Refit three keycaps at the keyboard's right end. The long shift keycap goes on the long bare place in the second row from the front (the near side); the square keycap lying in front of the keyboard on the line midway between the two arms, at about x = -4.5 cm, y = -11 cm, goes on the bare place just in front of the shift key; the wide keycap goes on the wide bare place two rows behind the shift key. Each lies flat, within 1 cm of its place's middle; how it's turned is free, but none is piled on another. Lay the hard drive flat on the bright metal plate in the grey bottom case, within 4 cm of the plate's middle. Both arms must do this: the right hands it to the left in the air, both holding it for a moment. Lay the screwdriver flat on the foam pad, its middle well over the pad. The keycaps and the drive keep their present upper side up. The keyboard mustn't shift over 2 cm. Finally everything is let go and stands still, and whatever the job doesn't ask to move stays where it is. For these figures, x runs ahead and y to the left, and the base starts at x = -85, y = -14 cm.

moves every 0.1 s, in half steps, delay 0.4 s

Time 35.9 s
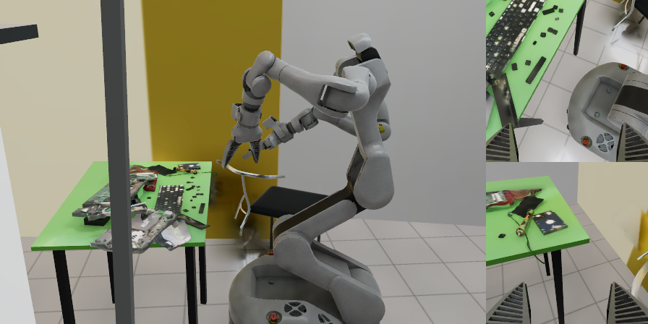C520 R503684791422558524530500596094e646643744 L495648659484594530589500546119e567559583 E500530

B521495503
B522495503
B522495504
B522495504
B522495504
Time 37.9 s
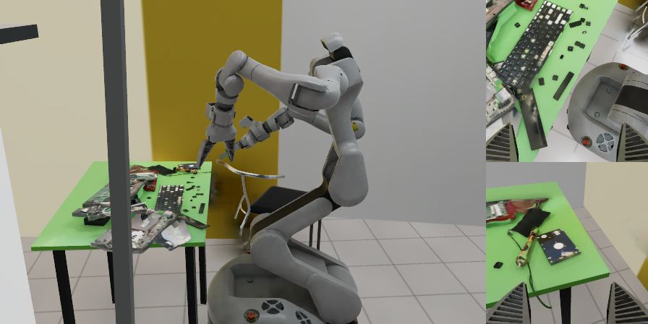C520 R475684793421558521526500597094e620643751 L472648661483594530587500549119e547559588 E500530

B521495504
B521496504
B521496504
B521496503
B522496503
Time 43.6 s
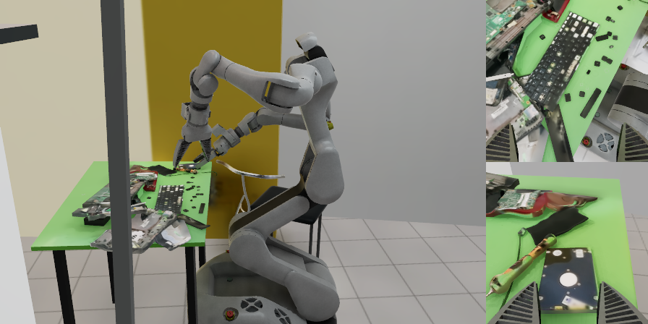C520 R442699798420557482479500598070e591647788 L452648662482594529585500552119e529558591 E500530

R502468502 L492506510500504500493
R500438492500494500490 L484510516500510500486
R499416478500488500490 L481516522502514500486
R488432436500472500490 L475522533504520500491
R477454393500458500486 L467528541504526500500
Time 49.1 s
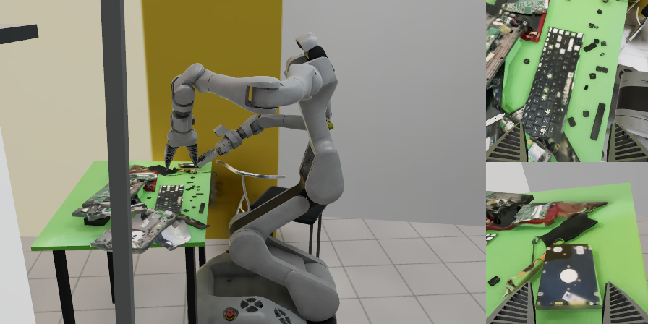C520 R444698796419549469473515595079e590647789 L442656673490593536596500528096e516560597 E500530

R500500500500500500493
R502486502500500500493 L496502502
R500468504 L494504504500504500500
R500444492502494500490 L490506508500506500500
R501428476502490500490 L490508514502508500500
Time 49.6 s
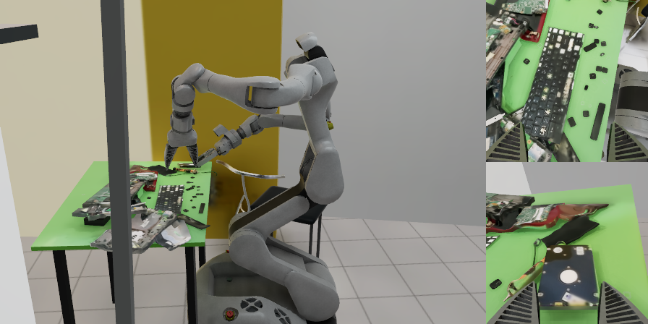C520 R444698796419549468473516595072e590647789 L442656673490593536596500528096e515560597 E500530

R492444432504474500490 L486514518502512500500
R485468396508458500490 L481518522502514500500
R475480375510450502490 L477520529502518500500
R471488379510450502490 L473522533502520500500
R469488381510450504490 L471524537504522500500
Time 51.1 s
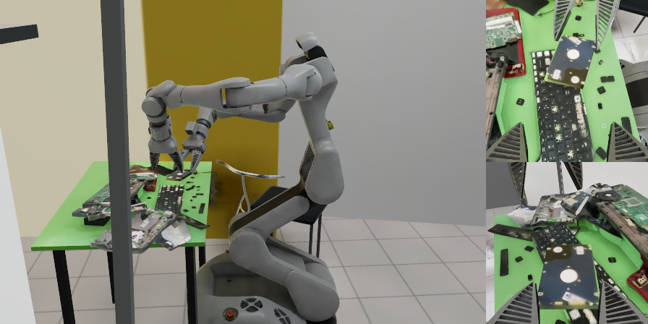C520 R433681722481556420403504526072e535643810 L426667691505591541599500488096e493564615 E500530

R486490502 L490490504
R494498504 L496496502
L498498502
hold
hold
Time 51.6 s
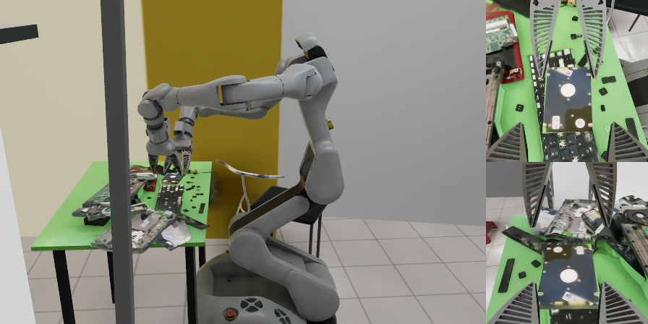C520 R429678713488557419401501515072e519639807 L425669692506591541599500486096e491563618 E500530

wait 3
L502514506500502500500
L504530512
L508542514
L508546514
L506540512
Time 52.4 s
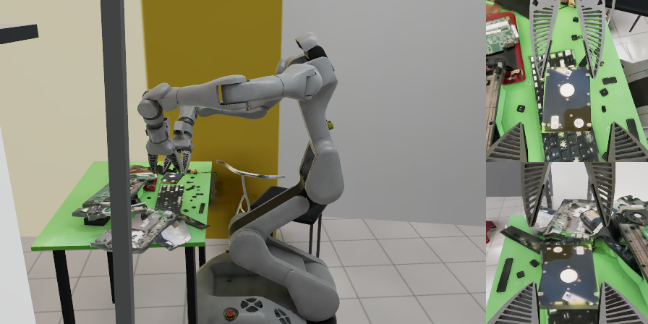C520 R429678713488557419401501515072e519639807 L425669693506591542599501486096e490563618 E500530

L506532510
L504518504498502500493e494498510
L504510500498502500493e496494508
L496496504500500500486
L498498502502500500486
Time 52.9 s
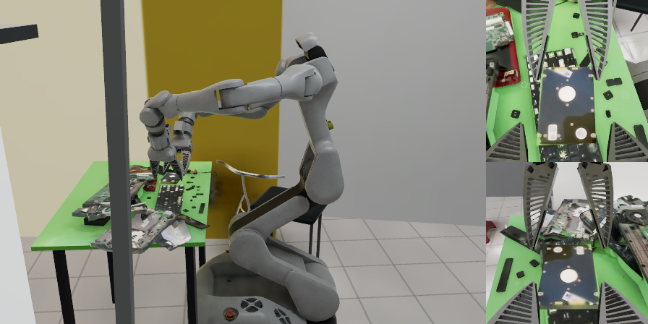C520 R429678713488557419401501515072e519639807 L426678697506591542599500485096e489566620 E500530

L500500500500500500486
L502500500500500500486
L502500500500500500486
L504500500500500500486
L502500500500500498493
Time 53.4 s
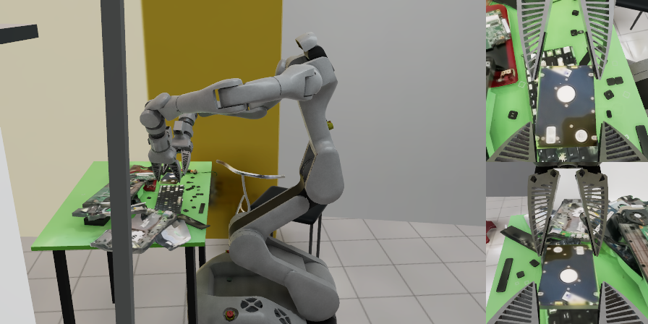C520 R429678713488557419401501515072e519639807 L426679697506591542599500485071e488566621 E500530

L502500500500500498493
L502500500500500500493
hold
hold
hold
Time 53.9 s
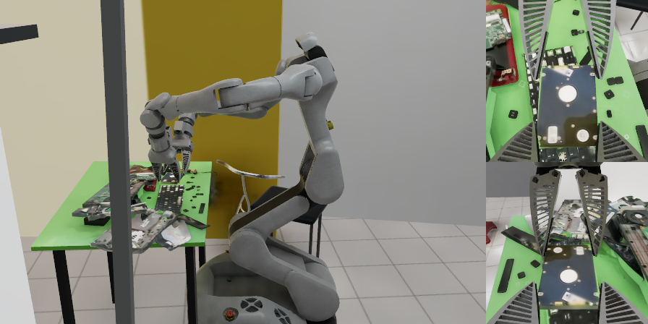C520 R429678713489557419401501515072e519639807 L426679696506591541599500485069e488566621 E500530

hold
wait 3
R498500500500500500522
R498500500500500500522
R500502500500500500515
hold
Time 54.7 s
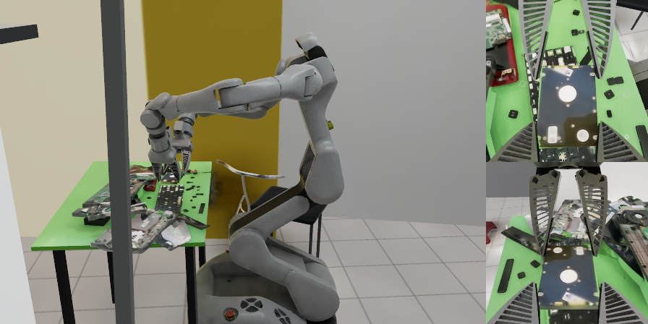C520 R429678713488557419401501515075e519639807 L426679696506591541599500485069e488566621 E500530

hold
hold
hold
R504494512 L496500490
R505484526502498500500 L495500478
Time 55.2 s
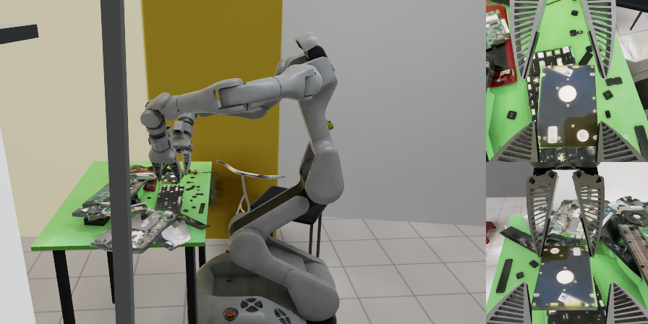C520 R428677713488557419401501515092e519638808 L427679697506591541599500485069e489566620 E500530

R507482548508492504500 L491502452500496500490
R506482560514486508500e487454554 L488502430500492500490
R500492568522478517493e473440553 L484500420500478500490
R496504572529470521493 L482500419498466502490
R492508572533468521486 L484500418498460502490
R494504566531468521486 L484498418500458500490
R494502562531468521486e469442527 L482498415500456500490
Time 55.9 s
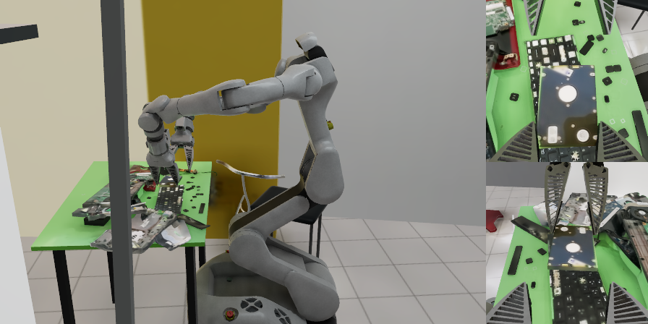C520 R432676724494564423400495504089e517632814 L424679685504591542600500492069e493566615 E500530

R496506562531466521486e473440529 L482498417498456502490
R484494568531468525486 L484498418498458502490
R490498564531468523486 L484498418500458500490
R500506558531466519490e483444526 L484498418500456500490
R492500562533466521500 L486502418500458500490
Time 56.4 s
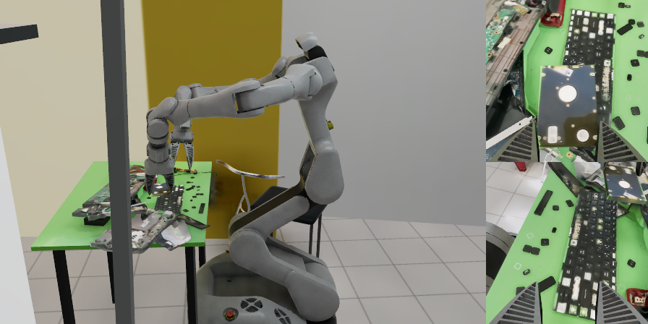C520 R433681740502583444407482470059e510621820 L420679665487591540596501529069e503565604 E500530

R484492562531468525500 L488504418498458500490
R492496558531466523500 L488504416498456500490
R500504560531466521500 L490510416498460500490
R494500560531466521500 L490516412500462498490
R498506562531468521500 L490530422500472498490
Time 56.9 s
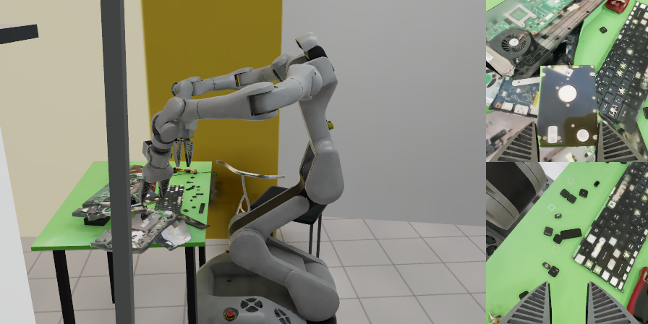C520 R433684755498596471424480438042e507609825 L416678645472591532578501563069e512565598 E500530

R498504562531468521500 L490542434498482500490e504526496
R504508558528470517500 L493550450500490500490e498530498
R503504552526472515500 L501564452
R503504538518480510500e514476516 L501548468
R503502526512488506500e510476514 L496530482
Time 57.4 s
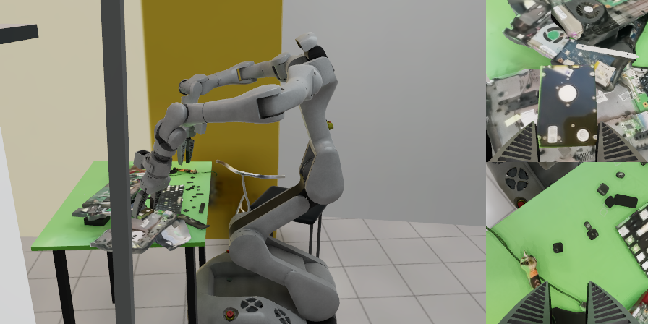C520 R433688771485599498450490414042e509603830 L412682626464590523557502582069e516567596 E500530

R488488516506494508500 L498516492
R494492504 L500508498
hold
hold
hold
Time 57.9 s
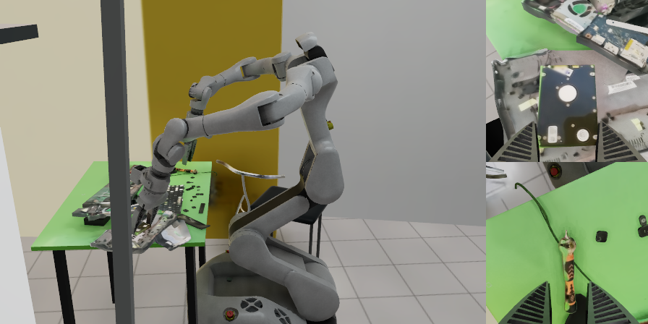C520 R434689780476597509466500406042e512600833 L411691618464591522555501584069e514572596 E500530

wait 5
R498512500 L500510500500500500506
R498524498500496500500 L500518500
R500544498 L500524498
R504556498500496498500 L500524498
R508548498e494502496 L500518498
R508536498e494496498 L500512498
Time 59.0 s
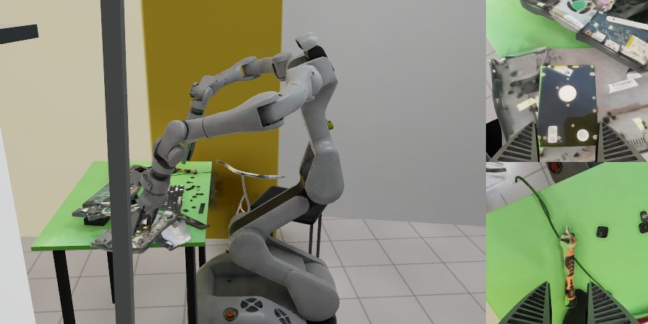C520 R433690780474596509467499406042e512600833 L412693619465591522556501583069e514573596 E500530

R486508500 L500508498
R490506500 L500508498
R496506500 L500504500
R500504500
R500504500500500498495 L500500500500500502519
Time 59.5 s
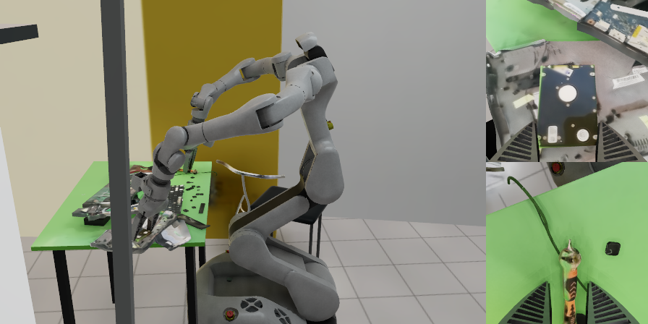C520 R434700780475597508469500405042e512601833 L412697619465591522556501583069e513574597 E500530

R500504500500500498495 L500500500500500502519
R502502498500500500492 L500500498500498500512
R504502498500500500492
R502502500500502500492
R500502502500502500492
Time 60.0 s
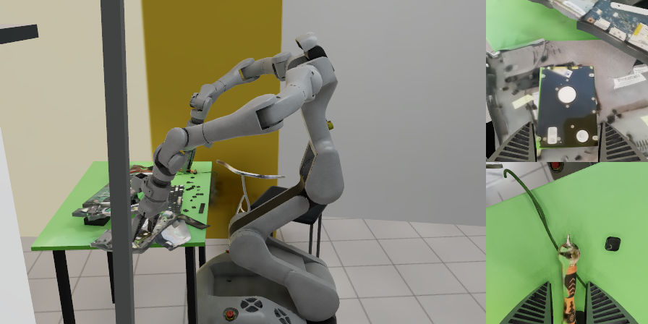C520 R433701780475596508469500405037e512601832 L411698619464591522556502583085e513575597 E500530

R502502502500500498492
R502502500500500498492
R502500498500500500492
R502500498500500500493
R500500500500500500495
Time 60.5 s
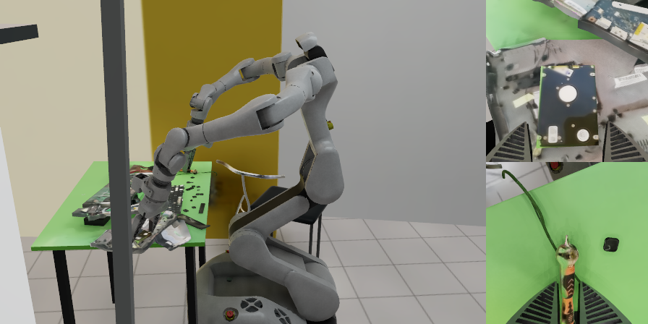C520 R433701780475596508468500405019e512601832 L411698618464591522555502583086e513575597 E500530

R500500500500500500495
R500500500500500500506
hold
hold
hold
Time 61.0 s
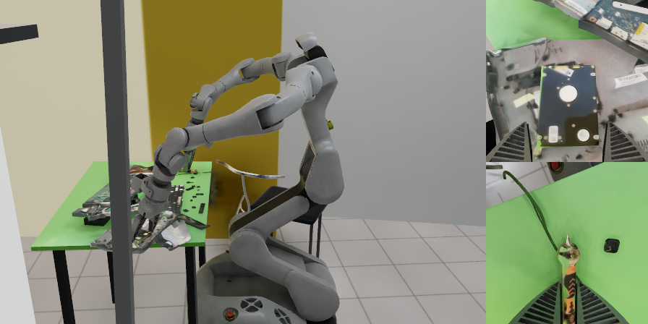C520 R433701780475597508469500405016e512601832 L411698618464591522555502583086e513575597 E500530

R498482500 L502496500
R498464500 L504492498
R466452503498512502500 L506482494
R438450506500522502500 L508474492
R398466511500538502500 L512462488
R372482511500548504500e412488434 L514454484
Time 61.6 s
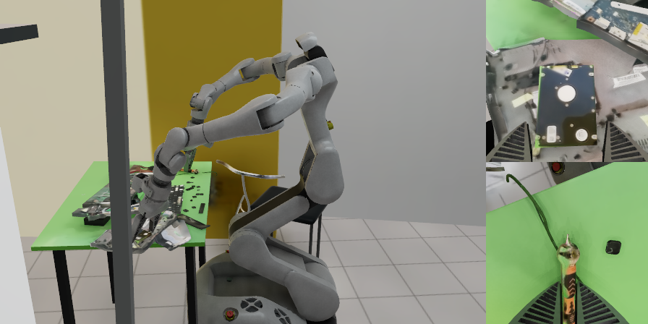C520 R434699780476597509468501405016e509601831 L412698619464591522555502583086e514574596 E500530

R386496505500542504500e422484434 L514450482
R402496499500530504500 L516450482
R444514497498516502500 L514458484
R480530493 L510466486
R498528496e492490496 L506476490
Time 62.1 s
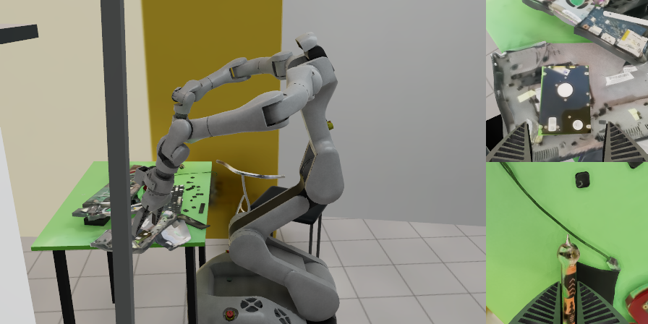C520 R413694785480597516440501420016e499599823 L416689617464591522555501583086e519571594 E500530

R500518498e492480500 L502484492
R488492496 L500492494
R492494498 L498496496
R496496500
R496498498
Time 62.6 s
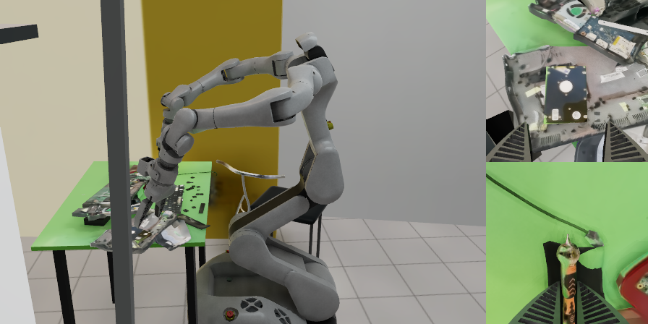C520 R407700784482597517434501425016e492599816 L418682615464591522555502583086e524568592 E500530

R496496498
R496496498
R496498498
hold
hold
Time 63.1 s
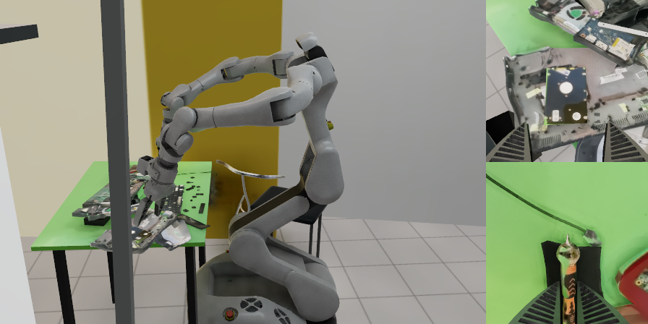C520 R407699785481597517434500425016e492597816 L418681615464591522555502583086e524568592 E500530

hold
hold
R500500500502500500519
R500500500502500500519
R500500500500500500512
hold
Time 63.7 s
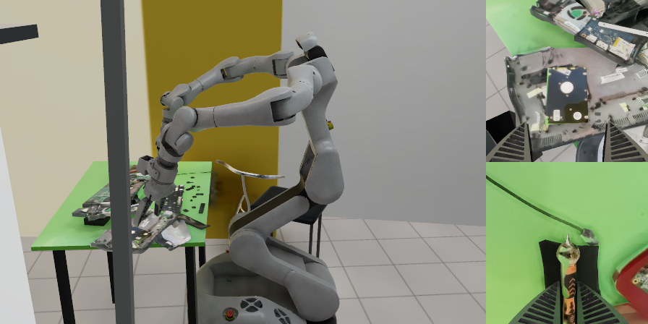C520 R406699784481597517434500425019e492597816 L418681615464591522555502583086e524568592 E500530

hold
hold
hold
R500484500
R500466500
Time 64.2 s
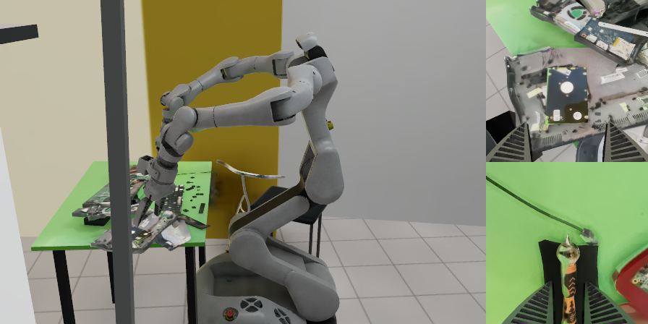C520 R406699784481597517434500425034e492596816 L418681615464591522555502583086e524568592 E500530

R506446490498508500500
R511434478496516502500e494454510
R521458461494532502488e488462500
R525478449492544502488
R538498439492548500500
R544504437490550500500
R548508435490550500500e479492471
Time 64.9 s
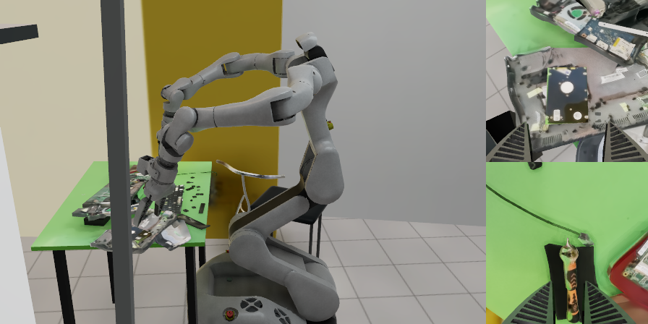C520 R411689779484597517422498437023e490592816 L418681615464591522555502583086e524568592 E500530

R548508437490550498500e475488467
R535496443492550502500
R536498439490552502500
R546508439490552498500
R547512441490550498500e483522456
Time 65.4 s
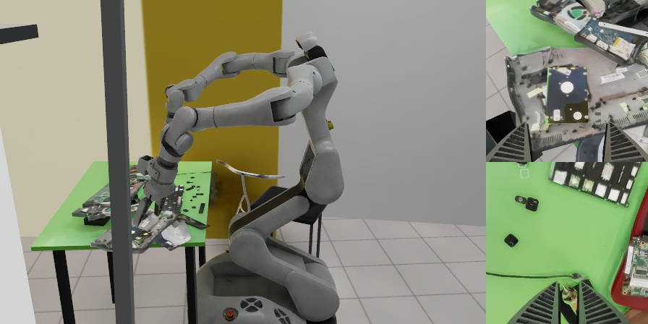C520 R422689765492599515402495479020e486592809 L418681615464591522555502583086e524568592 E500530

R549512441490550498500e469454451
R543506443492550498500
R540496439492560502500e465422449
R548490427492572502500e473440451
R560488419492580500500e479450461
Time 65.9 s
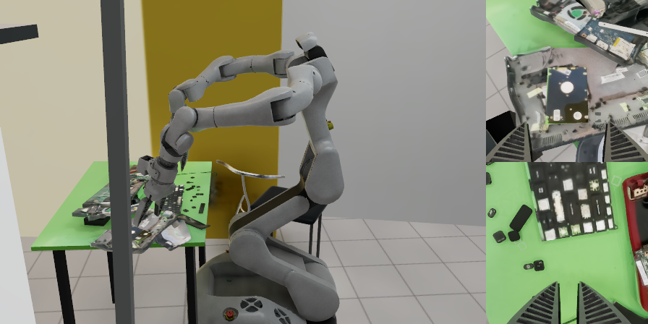C520 R432691751498600508402497519020e482592801 L418681615464591522555502583086e524568592 E500530

R568486414492588500500e485448474
R562482420494582500500e487446480
R552476429496576500500e490446486
R535474451500564500500e492454490
R519474474502550500500e494464492
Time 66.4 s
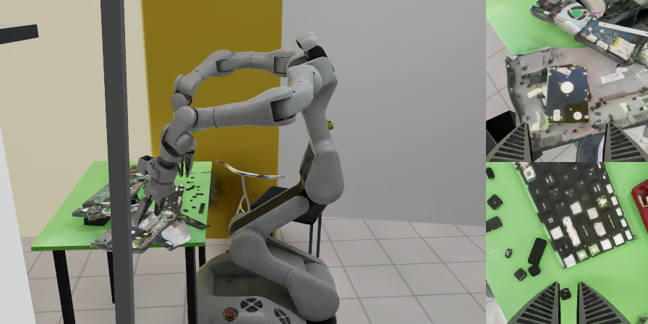C520 R439694741500600501409499542020e479585797 L418681615464591522555502583086e524568592 E500530

R504480490504534500500e496476494
R490488498502514502500
R492496498
hold
hold
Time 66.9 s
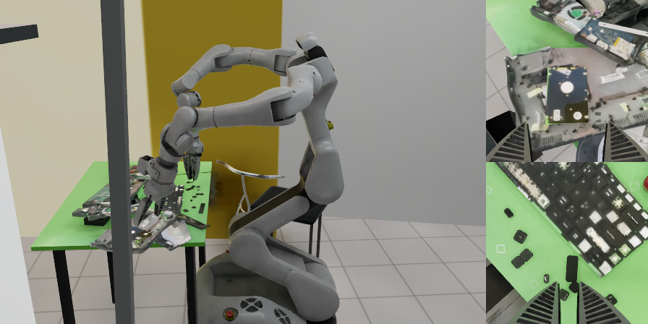C520 R445691733501600500426501567020e478581795 L418681615464591522555502583086e524568592 E500530

R496508498
R494516496
R494528494
R496534494e496504484
R496534492e494500484
R488526492
